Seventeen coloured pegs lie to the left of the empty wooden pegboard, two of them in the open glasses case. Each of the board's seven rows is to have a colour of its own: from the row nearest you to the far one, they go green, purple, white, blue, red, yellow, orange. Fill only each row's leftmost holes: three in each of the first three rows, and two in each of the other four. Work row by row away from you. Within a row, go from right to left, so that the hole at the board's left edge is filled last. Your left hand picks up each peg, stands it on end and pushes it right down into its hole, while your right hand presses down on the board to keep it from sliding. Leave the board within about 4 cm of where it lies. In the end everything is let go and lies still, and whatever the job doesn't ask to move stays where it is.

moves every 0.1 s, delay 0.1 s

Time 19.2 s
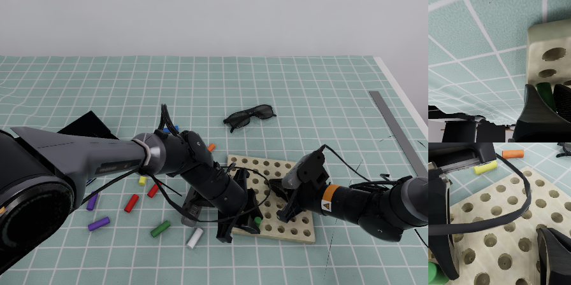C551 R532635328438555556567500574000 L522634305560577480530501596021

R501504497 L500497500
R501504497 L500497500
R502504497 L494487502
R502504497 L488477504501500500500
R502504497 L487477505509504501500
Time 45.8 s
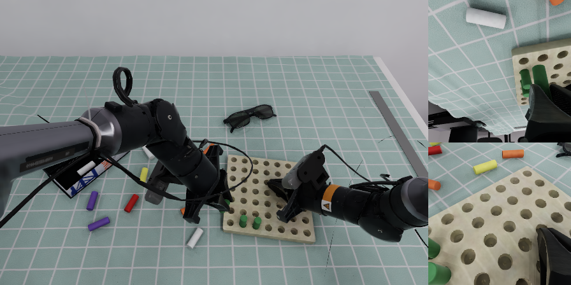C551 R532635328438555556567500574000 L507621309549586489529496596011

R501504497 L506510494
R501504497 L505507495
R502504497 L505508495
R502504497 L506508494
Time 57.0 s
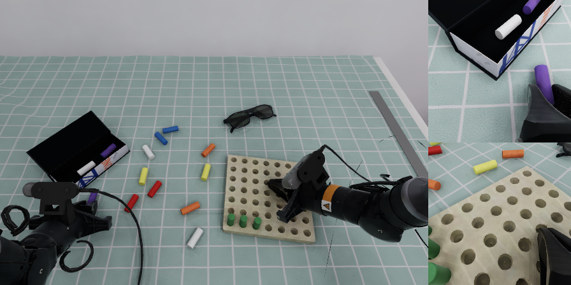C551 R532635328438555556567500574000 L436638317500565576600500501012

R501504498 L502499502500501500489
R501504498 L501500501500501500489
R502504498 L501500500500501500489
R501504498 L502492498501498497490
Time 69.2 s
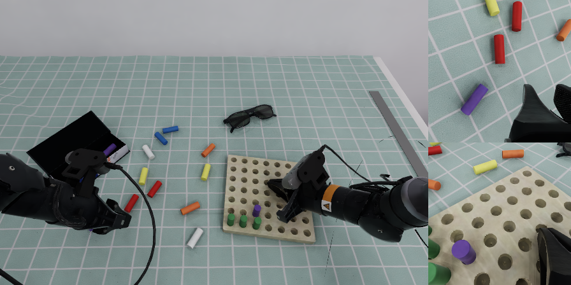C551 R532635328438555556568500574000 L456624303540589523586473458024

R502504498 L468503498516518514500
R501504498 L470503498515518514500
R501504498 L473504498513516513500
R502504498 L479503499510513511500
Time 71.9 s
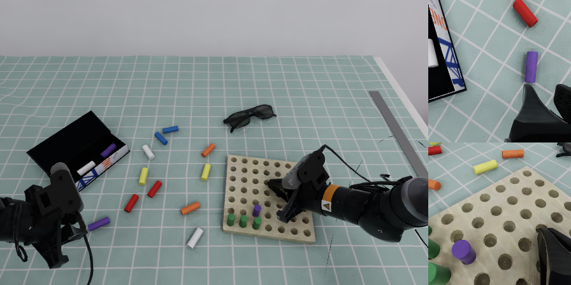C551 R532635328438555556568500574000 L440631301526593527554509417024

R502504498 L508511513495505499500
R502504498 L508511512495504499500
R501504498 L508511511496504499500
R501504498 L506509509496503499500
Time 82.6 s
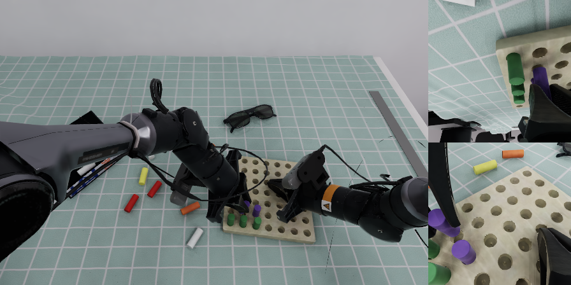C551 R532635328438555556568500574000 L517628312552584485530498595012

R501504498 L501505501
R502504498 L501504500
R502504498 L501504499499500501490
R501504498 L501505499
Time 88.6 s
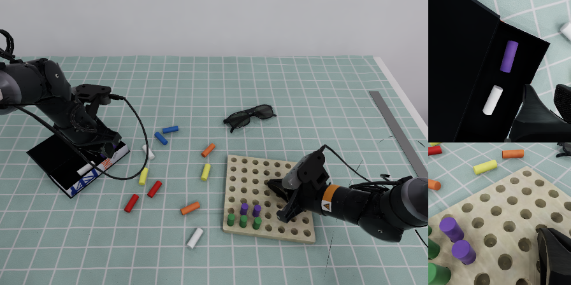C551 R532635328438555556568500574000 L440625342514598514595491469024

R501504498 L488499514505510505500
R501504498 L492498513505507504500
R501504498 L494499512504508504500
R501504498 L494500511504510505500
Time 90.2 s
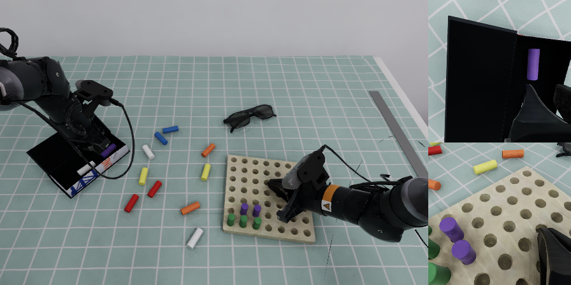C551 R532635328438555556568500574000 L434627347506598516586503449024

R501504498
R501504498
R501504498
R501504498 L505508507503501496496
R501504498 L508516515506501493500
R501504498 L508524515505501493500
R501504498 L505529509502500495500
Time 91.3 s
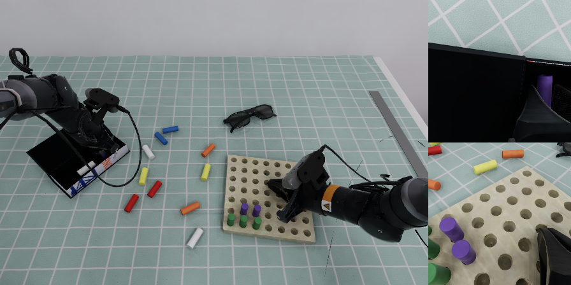C551 R532635328438555556568500574000 L437637353514597522585500448021

R501504498 L500503496
R501504498 L500502496
R502504498 L500502496499500500478
R501504498 L500502496499500500478
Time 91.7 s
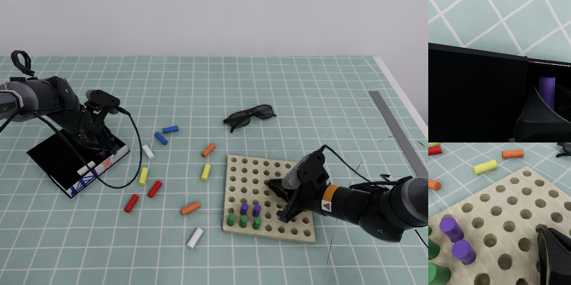C551 R532635328438555556568500574000 L437637353514596523585500448011

R501504498 L500502496499500500489
R502504498 L500502496499500500489
R501504498 L500502496499500500489
R501504498 L500490495
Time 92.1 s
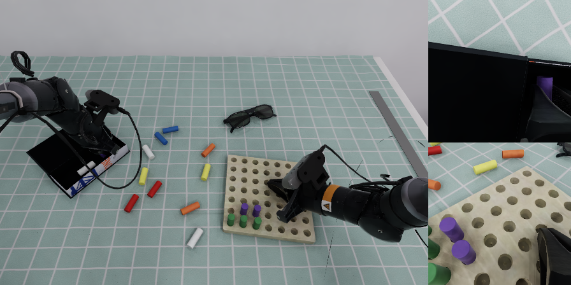C551 R532635328438555556568500574000 L437637353514596523585500448011

R501504498 L499479495
R501504498 L503468492501495500490
R501504498 L506460490504490501490
R501504498 L516470485505484501490
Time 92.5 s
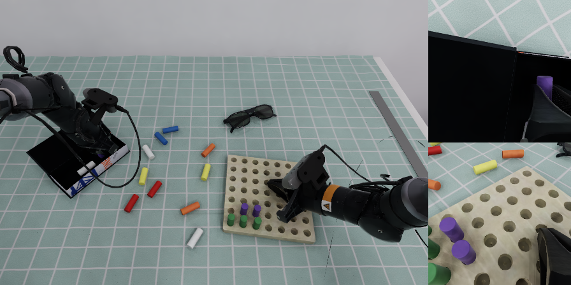C551 R532635328438555556568500574000 L438631349513596523588499452011

R501504498 L526484479505481501490
R501504498 L522494485504485501490
R501504498 L520501488504487500490
R501504498 L518504492504488500490
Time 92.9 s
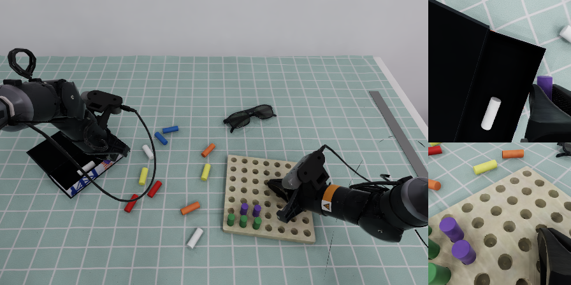C551 R532635328438555556568500574000 L445629342508596525595501468011

R501504498 L518506492504488499490
R501504498 L517504494503490499490
R501504498 L512504498503493500490
R501504498 L508503502502495500490
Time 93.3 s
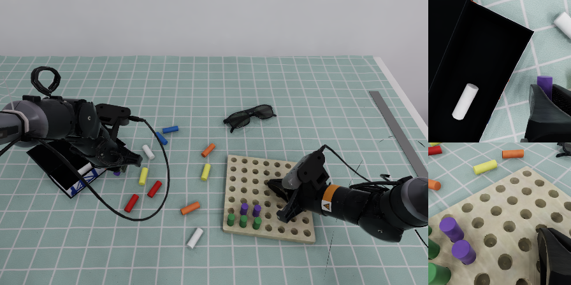C551 R532635328438555556568500574000 L449634337505597526598500480011

R501504498 L505503504502497500490
R501504498 L504504504
R501504498 L504506504501499500490
R501504498 L504507504
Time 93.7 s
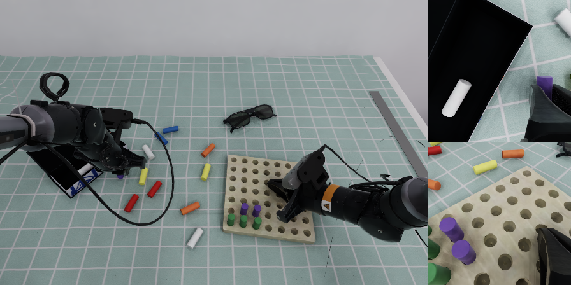C551 R532635328438555556568500574000 L450635337505596526599499484011

R501504498 L503507505500500501490
R501504498 L503505505
R501504498 L503502505
R501504498 L503498506
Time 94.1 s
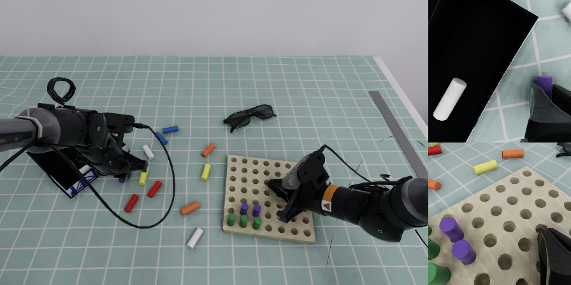C551 R532635328438555556568500574000 L450638336504597524599499484011

R501504498 L503497507
R501504498 L503497507
R501504498 L503497507
R501504498 L503497506
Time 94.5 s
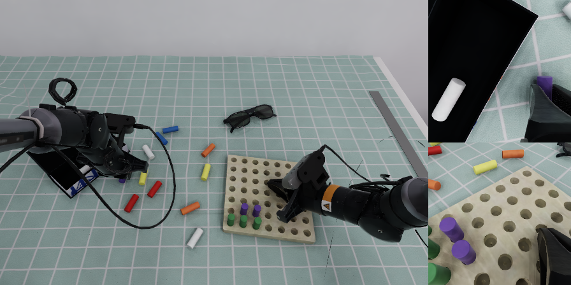C551 R532635328438555556568500574000 L451638337504597524599500484011

R501504498 L502497505
R501504498 L501498503
R501504498 L500499502
R501504498
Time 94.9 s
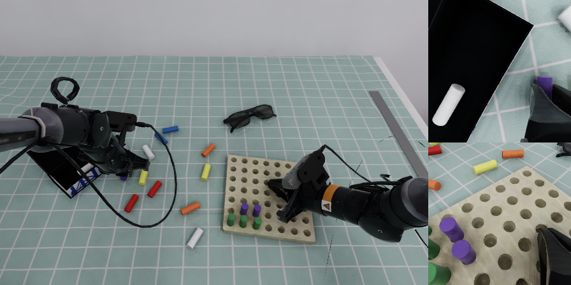C551 R532635328438555556568500574000 L451638338504597526599500484011

R501504498
R501504498
R501504498
R501504498 L500500500500500500515
R501504498 L500500500500500500515
R501504498 L500500500500500500512
R501504498
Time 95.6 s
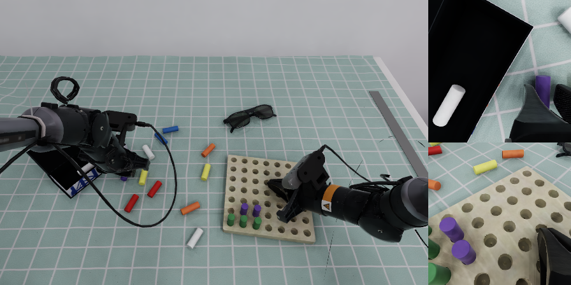C551 R532635328438555556568500574000 L451638338504597526599500484025

R501504498
R501504498
R501504498
R501504498 L500498500506500499500
R501504498 L500496500513500497500
R501504498 L499496498518500496500
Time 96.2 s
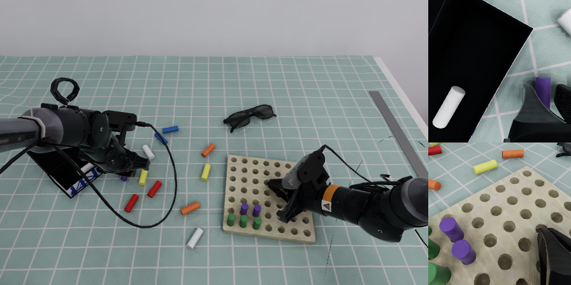C551 R532635328438555556568500574000 L451638338505595530599500484025

R501504498 L499494497520500495500
R501504498 L499494497521499495500
R501504498 L499494497522499495500
R501504498 L498496496522498496500
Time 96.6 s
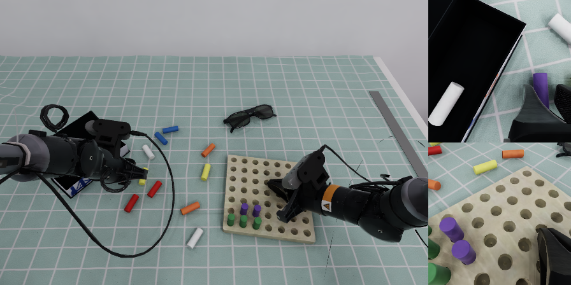C551 R532635328438555556568500574000 L451637337509586551599500483025

R501504498 L499496496522499495500
R501504498 L500499497522500496500
R501504498 L500501498522500496500
R501504498 L500501498515500498500
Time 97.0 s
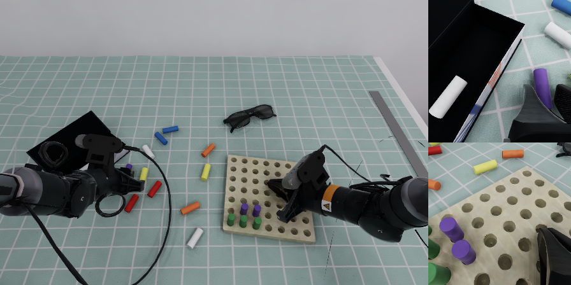C551 R532635328438555556568500574000 L451637336512570570599500484025

R501504498 L499500498508500499500
R501504498 L499499498
R501504498 L498500497
R501504498 L498502496499499500474
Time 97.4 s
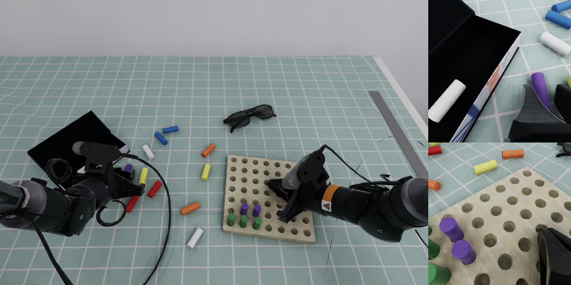C551 R532635328438555556568500574000 L451637337513565575599500483025

R501504498 L498503495499499500474
R501504498 L498502496499499501488
R501504498 L498502496499500501489
R501504498 L498502496499500500489
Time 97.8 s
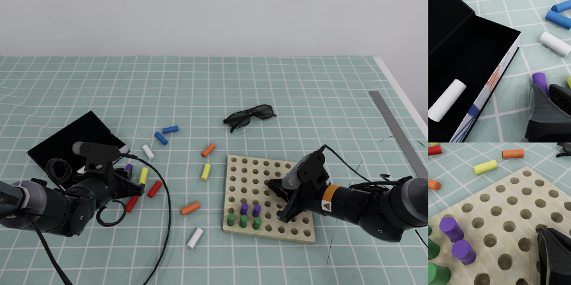C551 R532635328438555556568500574000 L451637336512565575599500484011

R501504498 L498502496499500500489
R501504498 L500494496499497497490
R501504498 L502487496499495495490
R501504498 L509483496496492489490
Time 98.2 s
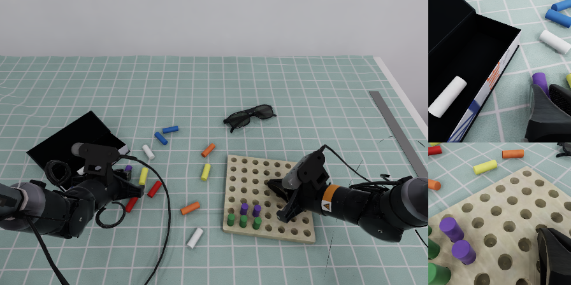C551 R532635328438555556568500574000 L451636335512565575599499485011

R501504498 L515482496494489484490
R501504498 L521484495491488481490
R501504498 L524484496490487480490
R501504498 L527484496489487480490
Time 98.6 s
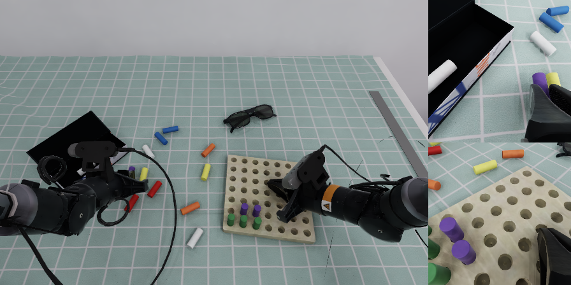C551 R532635328438555556568500574000 L456632332515570570598481498011

R501504498 L528484496489487480490
R501504498 L529484495488487480490
R501504498 L529485495488488481490
R501504498 L530485494487488481490
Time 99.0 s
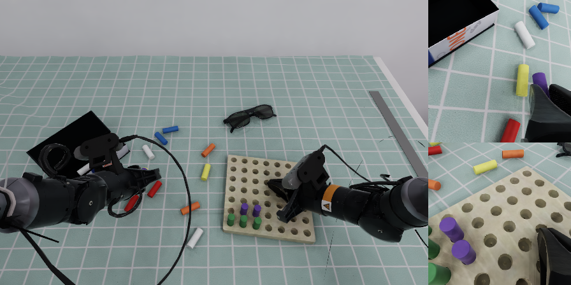C551 R532635328438555556568500574000 L465629329520576562592463515011

R501504498 L530485494487488482490
R501504498 L530486494486488482490
R501504498 L530486494485488483490
R501504498 L530486494484488484490
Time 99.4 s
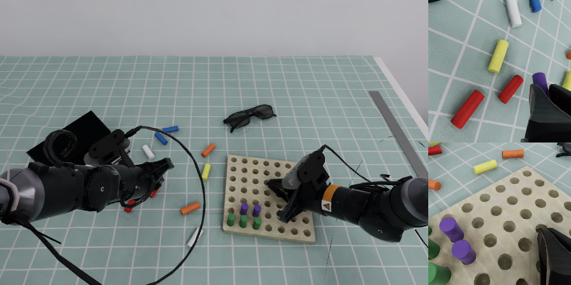C551 R532635328438555556568500574000 L473627326527581552581452533011

R501504498 L530486493484487484490
R501504498 L530487493483487485490
R501504498 L530488492483488486490
R501504498 L530490492481488487490
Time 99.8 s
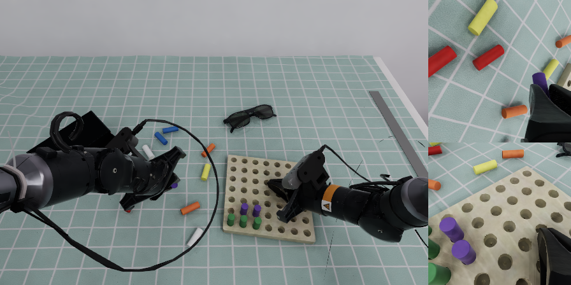C551 R532635328438555556568500574000 L482623323534584542566447553011

R501504498 L530492491480489488490
R501504498 L529493491480489489490
R501504498 L529493491479489490490
R501504498 L528493491479488491490
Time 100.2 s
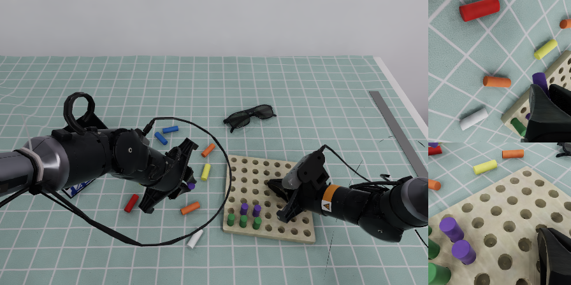C551 R532635328438555556568500574000 L491622320540588528553454571011

R501504498 L528494491478489491490
R501504498 L527494491478489492490
R501504498 L527495491478489493490
R501504498 L526495490477490494490
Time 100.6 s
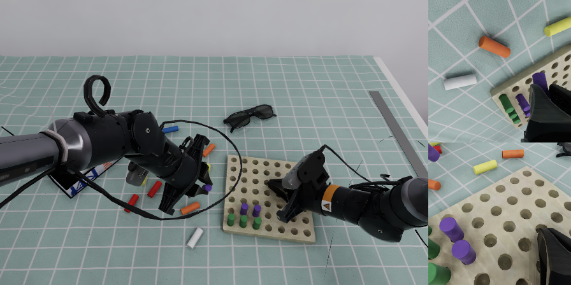C551 R532635328438555556568500574000 L499621318544589512539468586011

R501504498 L525496490477490495490
R501504498 L522498492477490496490
R501504498 L520501491476490497490
R501504498 L513501494483493498490
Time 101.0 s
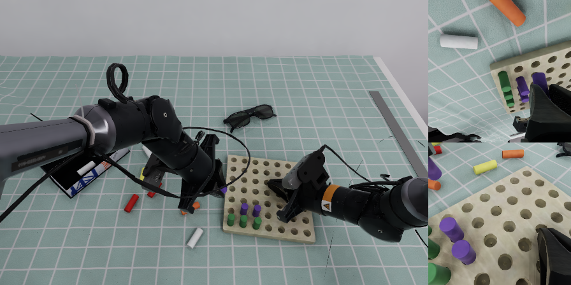C551 R532635328438555556568500574000 L506621315548588496528489595011

R501504498 L508499497491496499490
R501504498 L504497500497498499490
R501504498 L503497501
R501504498 L505501500
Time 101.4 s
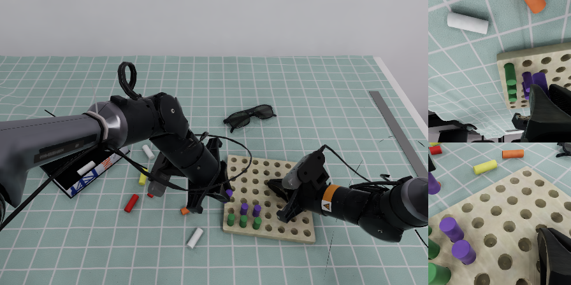C551 R532635328438555556568500574000 L507622314549587492524496597011

R501504498 L507504500
R501504498 L507507499
R501504498 L505505500
R501504498 L505505500
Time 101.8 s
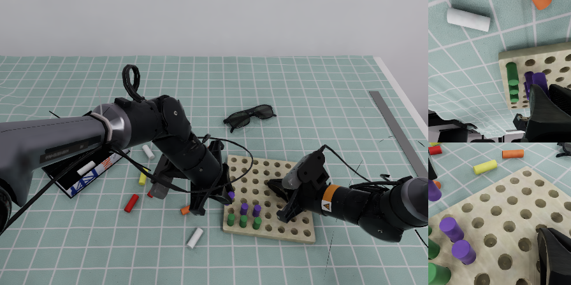C551 R532635328438555556568500574000 L508623314549587491524497597011

R501504498 L504507499
R501504498 L505509498
R501504498 L505509498
R501504498 L504505499
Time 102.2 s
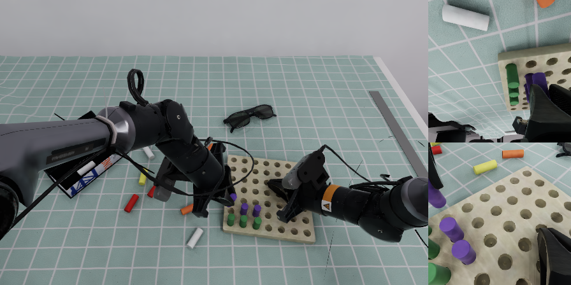C551 R532635328438555556568500574000 L509625313549587491523497597011

R501504498 L502503499
R501504498
R501504498
R501504498
R501504498
R501504498
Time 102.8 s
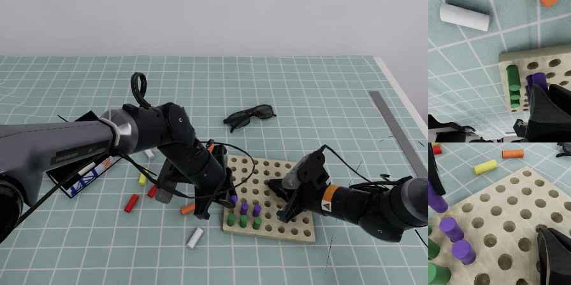C551 R532635328438555556568500574000 L510626313549587491523497597011

R501504498
R501504498
R501504498
R501504498 L498502500498500501490
R501504498 L495504500497500501490
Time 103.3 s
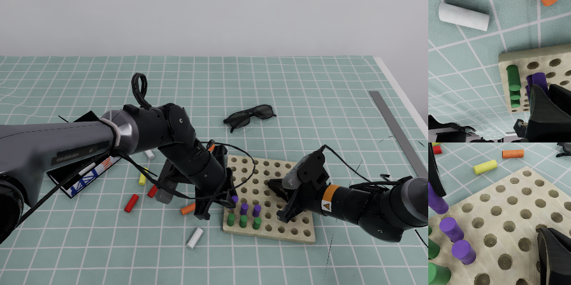C551 R532635328438555556568500574000 L510626313549587491524497597011

R501504498 L495503501
R501504498 L496502502
R501504498 L497502502
R501504498 L498503501499499501490
